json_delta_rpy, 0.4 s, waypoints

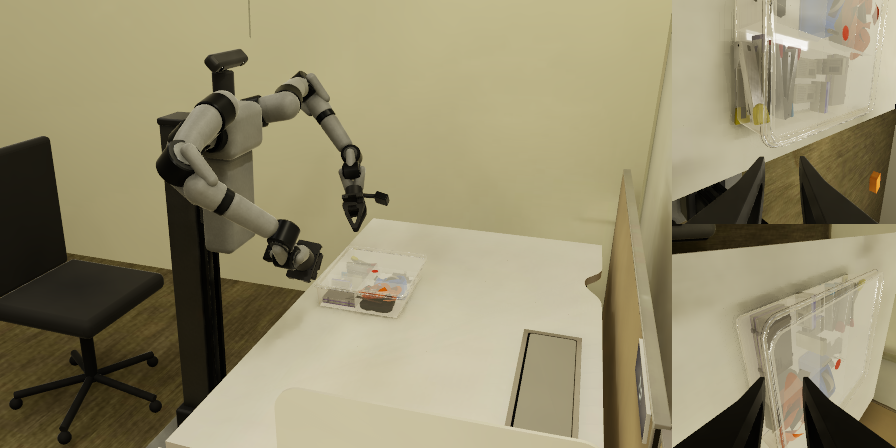R 308 -140 122, 1 73 -68, 6 68 73, 24. L 293 225 121, 28 -69 -66, 6 -68 73, 21. Camera 943 -1638 850, -34 88 -34, 93 36 0

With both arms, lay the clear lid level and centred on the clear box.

{"right": {"position": {"x": -2.6, "y": -5.7, "z": -3.1}, "rotation": {"roll": -1.0, "pitch": 0.3, "yaw": -0.1}, "grip": 0.27}, "left": {"position": {"x": -2.0, "y": 7.0, "z": -2.2}, "rotation": {"roll": 1.9, "pitch": 0.3, "yaw": 0.5}}}
